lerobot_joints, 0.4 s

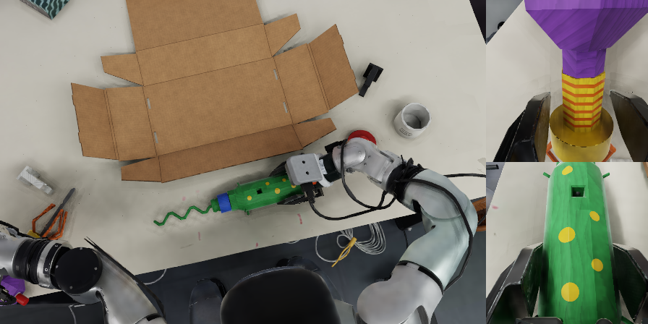R joints -61 -60 85 17 53 -19 50, 260 -76 30, -2 82 -56, 100 3 0, 50. L joints -77 41 105 53 -11 18 83, 248 399 29, -2 1 -100, 67 74 -1, 45. Camera 76 37 933, 27 -6 -96, -23 -97 0
{"right_j1.pos": -60.8, "right_j2.pos": -60.3, "right_j3.pos": 84.9, "right_j4.pos": 17.1, "right_j5.pos": 53.5, "right_j6.pos": -18.7, "right_j7.pos": 49.9, "right_grip.pos": 62, "left_j1.pos": -76.7, "left_j2.pos": 41.3, "left_j3.pos": 105.5, "left_j4.pos": 52.5, "left_j5.pos": -10.7, "left_j6.pos": 18.0, "left_j7.pos": 82.6, "left_grip.pos": 56}

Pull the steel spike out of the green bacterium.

{"right_j1.pos": -60.7, "right_j2.pos": -60.3, "right_j3.pos": 85.0, "right_j4.pos": 18.0, "right_j5.pos": 53.7, "right_j6.pos": -18.9, "right_j7.pos": 51.1, "right_grip.pos": 10, "left_j1.pos": -81.5, "left_j2.pos": 40.1, "left_j3.pos": 103.5, "left_j4.pos": 46.0, "left_j5.pos": -9.6, "left_j6.pos": 22.4, "left_j7.pos": 86.3, "left_grip.pos": 57}
